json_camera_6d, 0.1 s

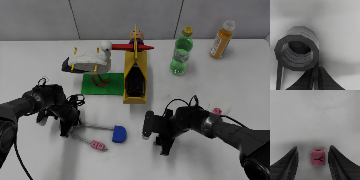R 75 156 852, -32 40 86, 16 -87 47, 39. L -205 119 909, 17 48 86, 14 -88 46, 6. Camera 879, 0 -46 -89
{"right": {"position": [0.075, 0.156, 0.852], "rotation": [-0.933, -0.288, -0.213, 0.161, -0.868, 0.470], "gripper": 0.039}, "left": {"position": [-0.205, 0.119, 0.909], "rotation": [-0.976, -0.038, 0.214, 0.136, -0.875, 0.464], "gripper": 0.006}}

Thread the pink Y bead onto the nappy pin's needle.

{"right": {"position": [0.099, 0.156, 0.857], "rotation": [-0.933, -0.273, -0.233, 0.143, -0.879, 0.456], "gripper": 0.040}, "left": {"position": [-0.205, 0.119, 0.909], "rotation": [-0.976, -0.037, 0.214, 0.136, -0.874, 0.466], "gripper": 0.000}}
